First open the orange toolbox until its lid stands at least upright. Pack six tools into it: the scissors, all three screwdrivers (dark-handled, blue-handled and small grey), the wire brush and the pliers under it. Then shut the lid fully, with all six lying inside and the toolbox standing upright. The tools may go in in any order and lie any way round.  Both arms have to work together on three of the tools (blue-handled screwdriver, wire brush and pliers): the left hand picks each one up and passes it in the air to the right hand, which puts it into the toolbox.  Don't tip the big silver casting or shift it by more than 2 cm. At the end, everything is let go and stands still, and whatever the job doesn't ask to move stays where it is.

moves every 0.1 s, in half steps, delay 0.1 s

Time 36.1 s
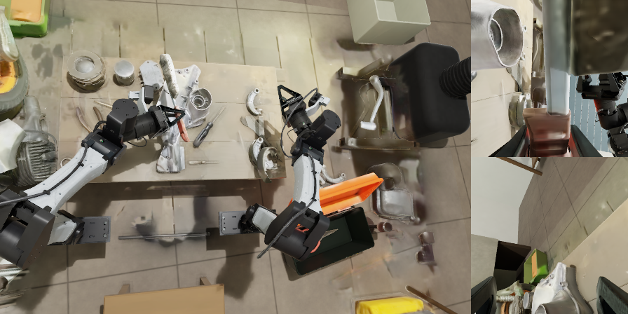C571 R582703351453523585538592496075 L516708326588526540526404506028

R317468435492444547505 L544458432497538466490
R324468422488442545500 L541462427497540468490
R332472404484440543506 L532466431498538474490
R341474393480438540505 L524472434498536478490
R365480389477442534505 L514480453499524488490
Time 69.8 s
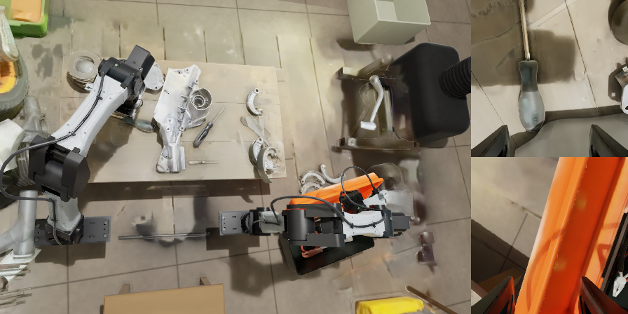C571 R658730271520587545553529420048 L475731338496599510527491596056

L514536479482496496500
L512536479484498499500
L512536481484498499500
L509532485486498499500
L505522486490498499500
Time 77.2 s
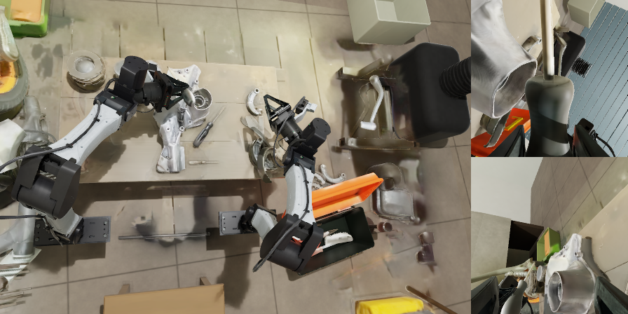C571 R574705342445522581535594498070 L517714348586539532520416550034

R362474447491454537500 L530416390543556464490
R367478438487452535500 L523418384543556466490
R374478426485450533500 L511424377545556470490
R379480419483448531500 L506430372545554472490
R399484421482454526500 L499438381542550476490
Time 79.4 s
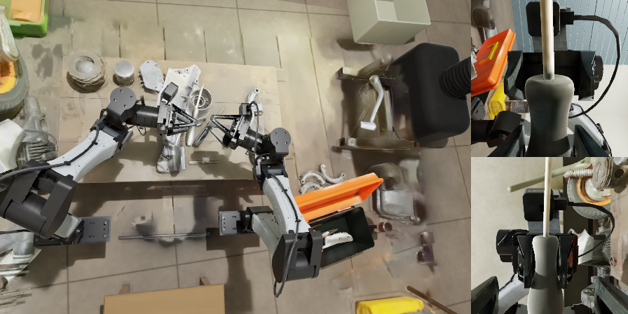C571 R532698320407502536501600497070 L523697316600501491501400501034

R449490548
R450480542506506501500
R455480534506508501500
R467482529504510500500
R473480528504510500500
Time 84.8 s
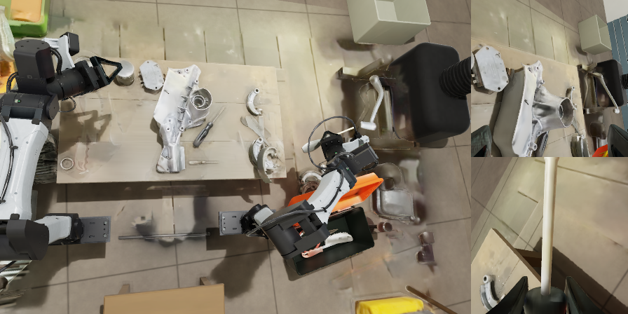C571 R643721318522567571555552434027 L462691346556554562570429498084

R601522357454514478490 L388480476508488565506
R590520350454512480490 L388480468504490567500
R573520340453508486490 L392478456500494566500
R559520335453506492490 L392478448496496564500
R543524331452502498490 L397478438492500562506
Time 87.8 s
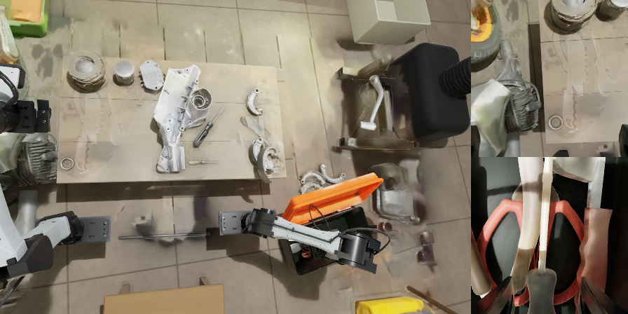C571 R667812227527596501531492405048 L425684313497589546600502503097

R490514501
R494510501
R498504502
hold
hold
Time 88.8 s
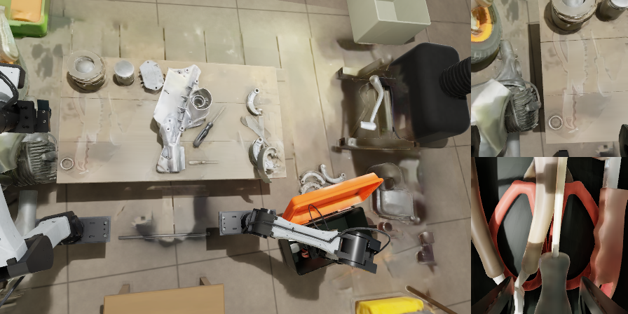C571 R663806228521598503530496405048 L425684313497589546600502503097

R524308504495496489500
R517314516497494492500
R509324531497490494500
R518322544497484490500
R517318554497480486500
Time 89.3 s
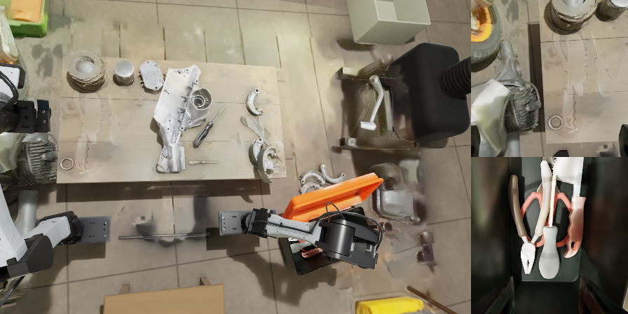C571 R664771231519598504534497406048 L425684313497589546600502503097

R507320561497480486500
R491336581497472488500
R481348601499464488500
R471372622499454490500
R468390636501446490500
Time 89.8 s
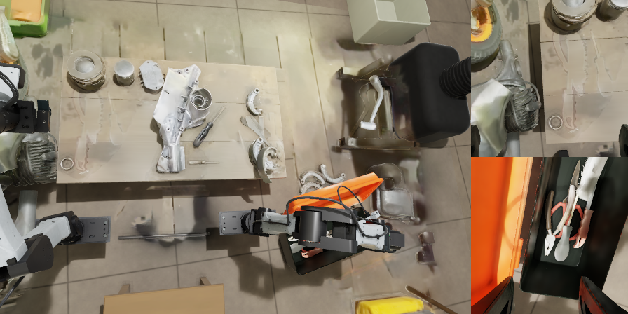C571 R660741249520598507552496414048 L425684313497589546600502503097

R459412647501438490500
R450426652503434492500
R438440655503430494500
R432448654505428494500
R416456649507426495496
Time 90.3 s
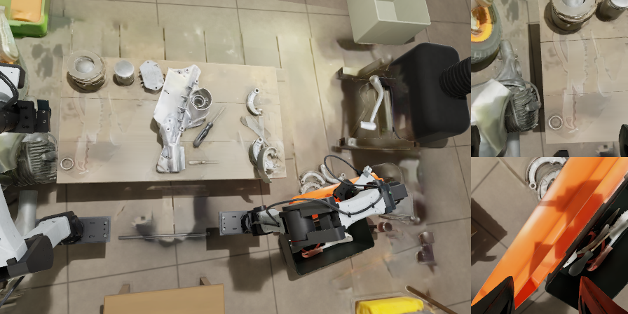C571 R650730280514598514584496446048 L424684313497589546600502503097

R405458644506426497500
R390458633506424499500
R380458626508424499500
R367462610508424499500
R356462599508424501500
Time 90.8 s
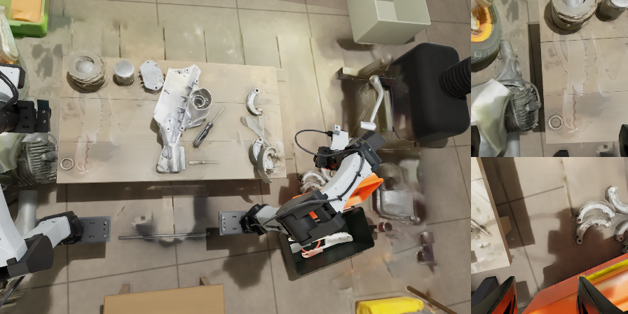C571 R628726308504598519600497494045 L424684313497589546600502503097

R346462580508424503500
R341460570508424503500
R333460551508422503495
R330458537508422503495
R326460516508422505500
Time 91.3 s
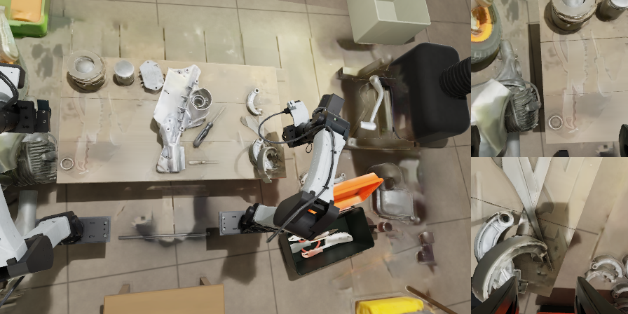C571 R596722323492598517589499546040 L424684313497589546600502503097

R327460502508422505500
R327460480507422507500
R328458466507422507500
R334460447505420509500
R337460433505420509500
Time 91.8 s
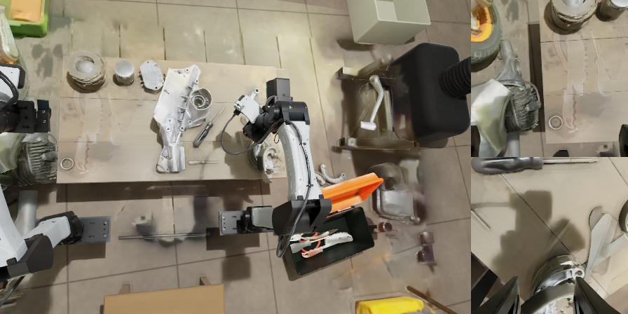C571 R560719321483598509553501585040 L424684313497589546600502503097

R347478416503420508495
R354492406503420510495
R391544416501436508500
R426594429499452508500
R473622443496474504500
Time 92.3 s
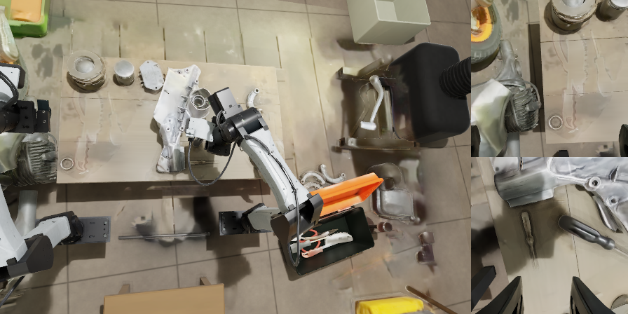C571 R532725308477597502508500600036 L424684313497589546600502503097

R499618450494484501500
R508570461494492501500
R505528468496492502500
R498502480500492504500
R496498482500492504500
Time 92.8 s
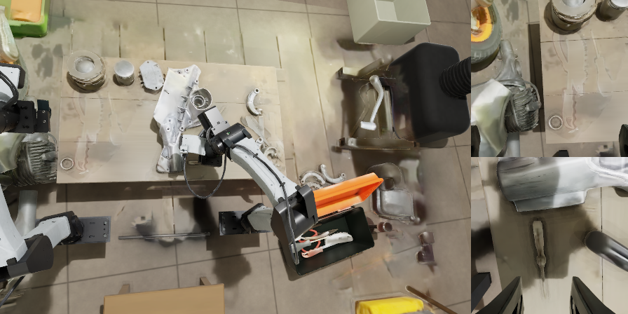C571 R533740304479598499504502600036 L424684313497589546600502503097

R498498482500492504500
R498498482500492504500
R497496486500494504500
R497496490
R499498494
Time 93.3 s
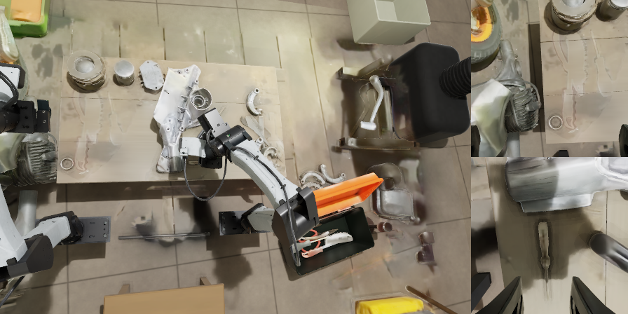C571 R532740302477597498501502600036 L424684313497589546600502503097

hold
hold
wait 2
R498530500500498500500
R496560498500494500500
R497584494498492498500
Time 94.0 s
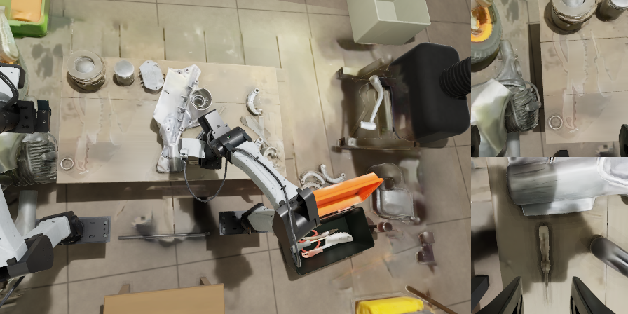C571 R532742302475597500500501600036 L424684313497589546600502503097

R499596490494492495500
R503590488492494495500
R507576489492496495500
R505554492492498495500
R505540494494500495500
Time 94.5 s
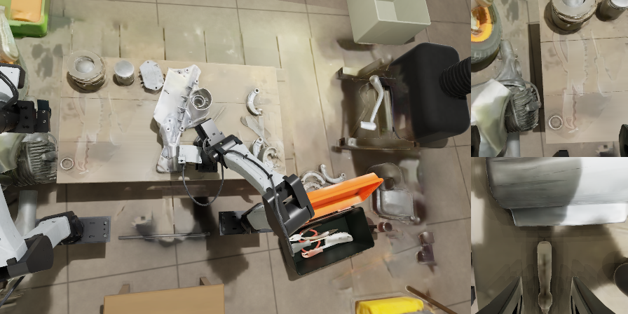C571 R531758302475597499496500600036 L424684313497589546600502503097

R504526496
R504520496
R502516498
R502514498
R502514498
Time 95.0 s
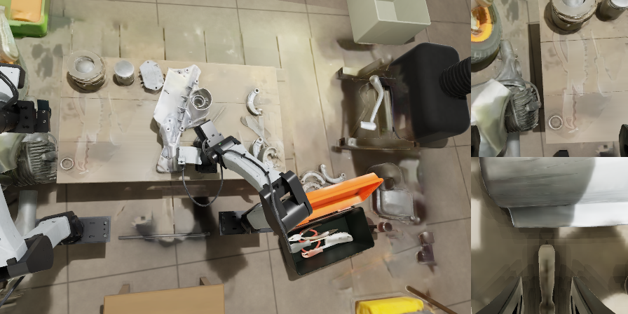C571 R531759301475597499496500600036 L424684313497589546600502503097

R502514498
R502510500
R500506500
hold
hold
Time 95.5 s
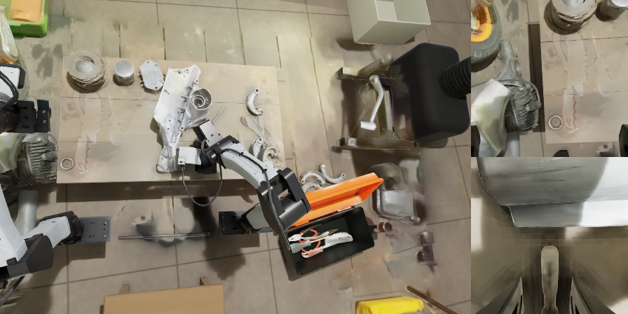C571 R532761301476597497496502600036 L424684313497589546600502503097

hold
hold
R502500502500500500465
R502502502500500500465
R502502500500500500488
R502504500500500500491
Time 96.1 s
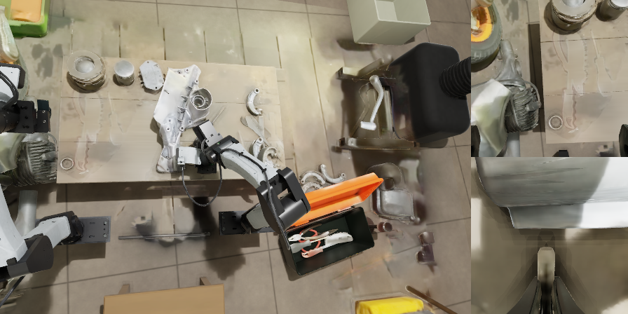C571 R531761301476597497496502600011 L424684313497589546600502503097

R502504500498500500490
R502504500500500500490
R500464502
R500426504
R488370521
R470326547513500509490
R473306550517502512490
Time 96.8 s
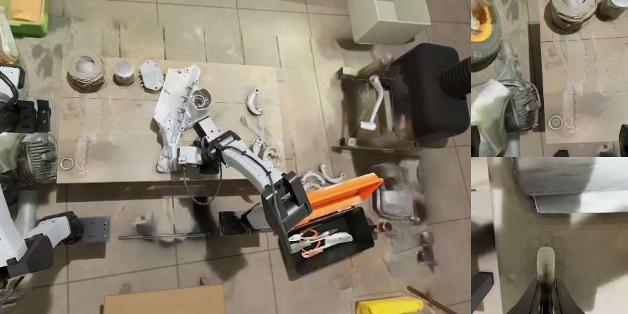C571 R532748300480598491496508600011 L424684313497589546600502503097

R489308537515506511490
R534328541513524509490
R569344554513540509490
R614390571513562507490
R634426574514574505490
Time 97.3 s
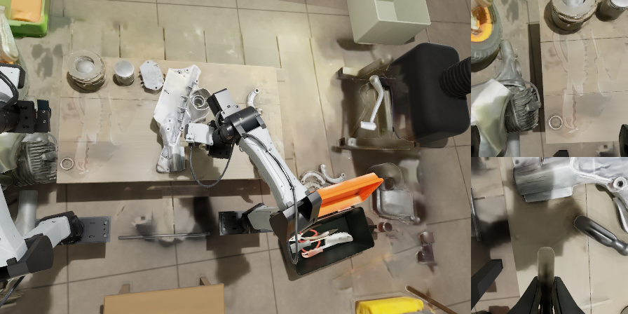C571 R540718310477597498514505599011 L424684313497589546600502503097

R653458562510580503490
R662470553508582501490
R667476535508582501490
R671480520508582499490
R671484501508582499490
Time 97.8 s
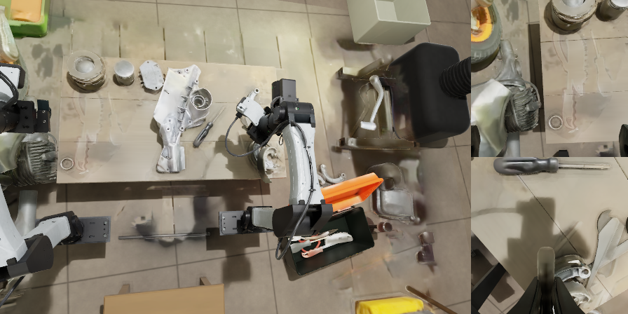C571 R570716320479597510562505579011 L424684313497589546600502503097

R672490489508582497490
R669496473506582497490
R668502461504582496490
R664504445502580496490
R659508434502578496490
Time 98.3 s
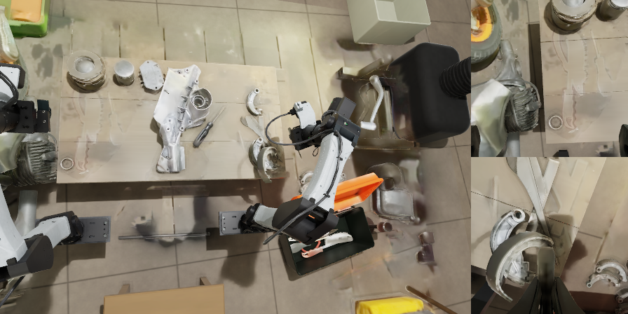C571 R610716317491597524596502526011 L424684313497589546600502503097

R652514421500578498490
R649520411498576500490
R640526398498576502490
R633528390498574500490
R620526376498572500490
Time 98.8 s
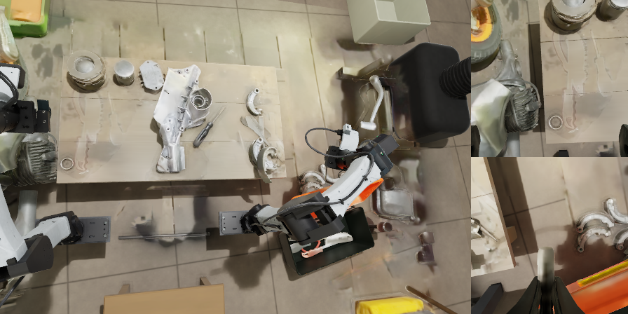C571 R641720300506596527596501473011 L424684313497589546600502503097

R612528370498570502490
R603532361498570502490
R595534356500568500490
R589538355500566500490
R583546355500564500490
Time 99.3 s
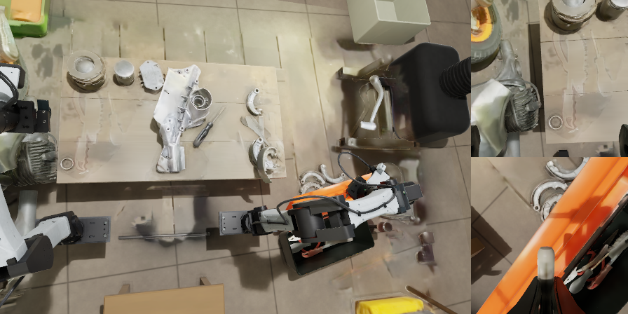C571 R664727272519596522573501432011 L424684313497589546600502503097

R581564363498558502490
R580572367498554502490
R581590385498546502490
R587598399498542500490
R589608424498534498490
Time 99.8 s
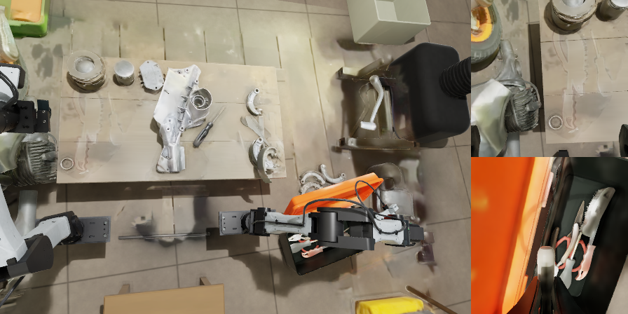C571 R681748248523596515546503411011 L424684313497589546600502503097

R588614438498528496490
R575622451500524498490
R562626455502522500490
R541624470508518503490
R528618482514514503490
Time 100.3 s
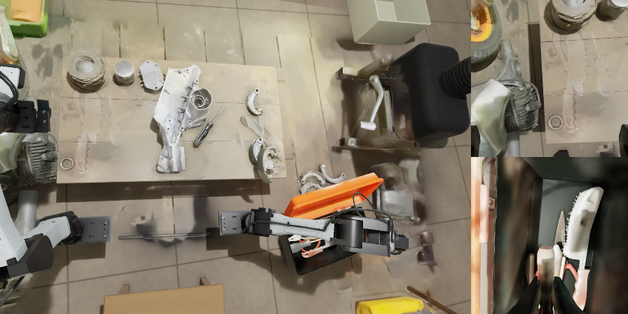C571 R694778241523596513534505406011 L424684313497589546600502503097

R514610497524510504490
R513602509530508505490
R511600517534506503490
R512600521536506503490
R513582515530504501490
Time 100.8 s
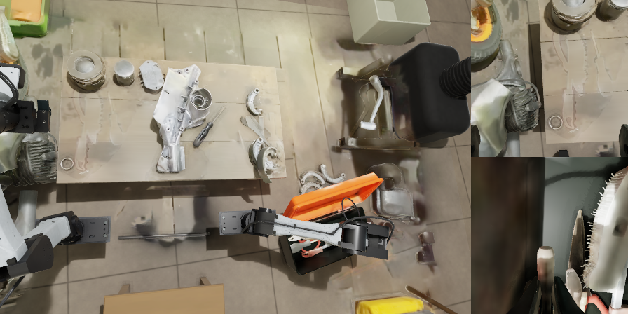C571 R692805244516595528530522407011 L424684313497589546600502503097

R515566509522504498490
R520540500514504495490
R525526494509504493490
R525510490505504492516
R521500488503504494516
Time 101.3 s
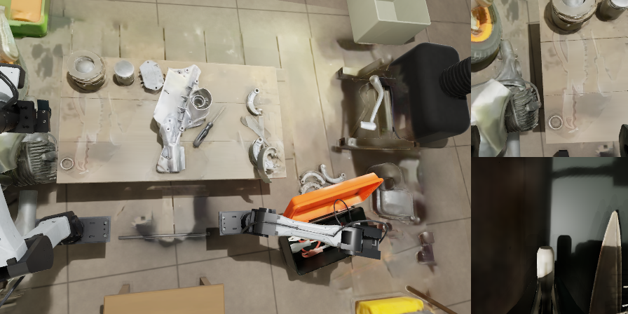C571 R691817247515592536529531409012 L424684313497589546600502503097

R521492486503504494513
R521490486503504494500
R519492488502504496500
R517492488502504496500
R515494485
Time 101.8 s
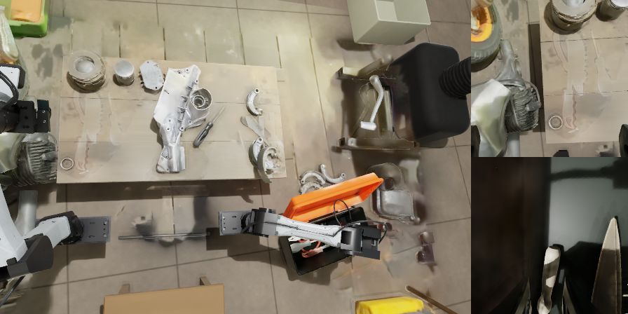C571 R693817247516592537529532409026 L424684313497589546600502503097

R509496487
R501500492
R494504501
R493504505
R493504505
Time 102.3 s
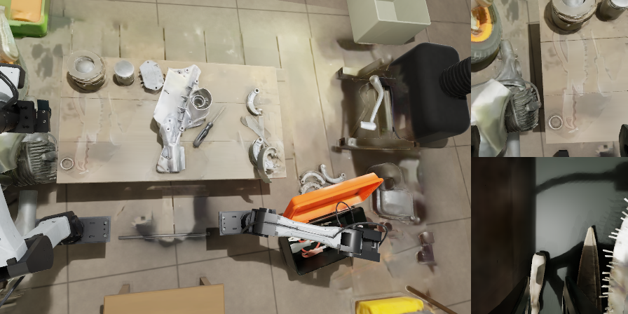C571 R695817245518591537527531409026 L424684313497589546600502503097

R495502506
R495500506
R496500504
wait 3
R498458500
R498414500
R504356498
R529306493497500488500
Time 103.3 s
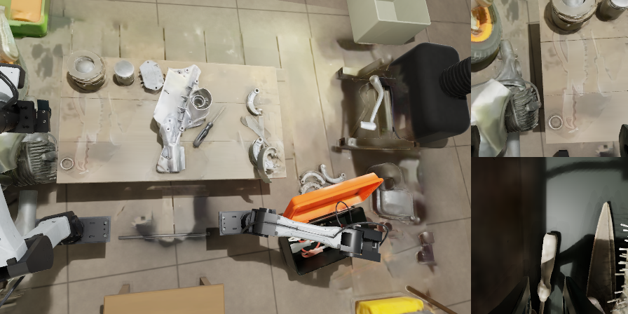C571 R689814246511592538525534409026 L424684313497589546600502503097

R539280491496498482500
R527282494496496482500
R494298499497490488500
R472312501497484490500
R457318508497480488500
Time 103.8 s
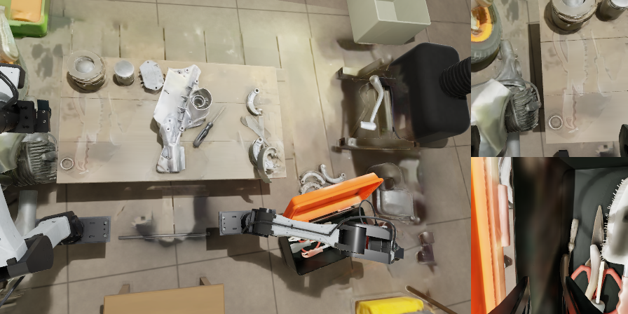C571 R689772246511592538527534410026 L424684313497589546600502503097

R449318511497478484500
R439328535497476486500
R432340558497476488500
R426364588497476492500
R421382615494474495500
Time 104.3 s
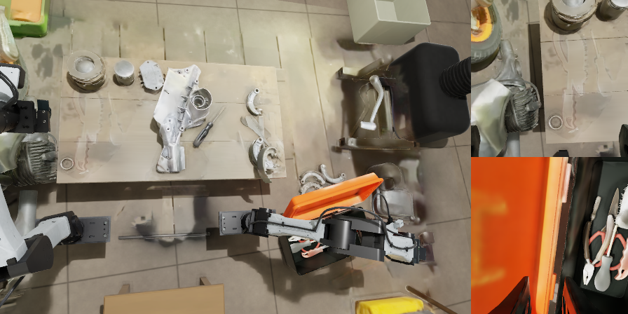C571 R675740253507592539539533414026 L424684313497589546600502503097

R414406629492476499500
R412420633490482499500
R404438632488486501500
R398446629488490503500
R388456622488492503500
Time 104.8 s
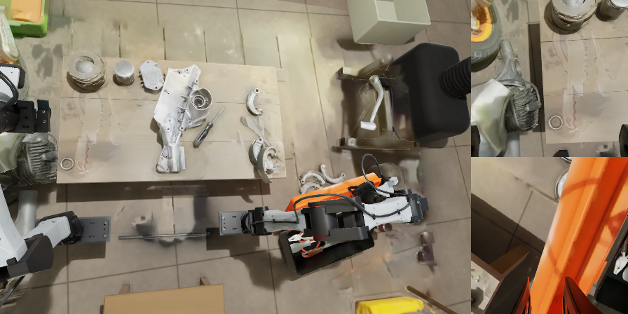C571 R657725283497594534555529422026 L424684313497589546600502503097

R383460616488494501500
R374466605488496499500
R369468597488498497500
R360474584488498495500
R356478577491498493500
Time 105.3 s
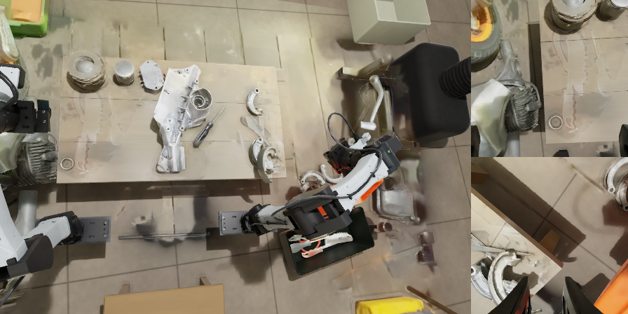C571 R630719309492596525565524428026 L424684313497589546600502503097

R353484567493500491500
R352488559495500491500
R351492551499502490507
R351494549503502490507
R348498538507504491506
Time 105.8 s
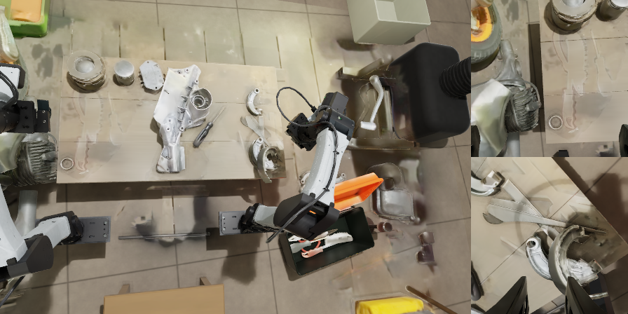C571 R598719322491598519574519435030 L424684313497589546600502503097

R348500532509504491500
R346504516511504493505
R346504510514504495500
R348510494514504497505
R349512484514506499500
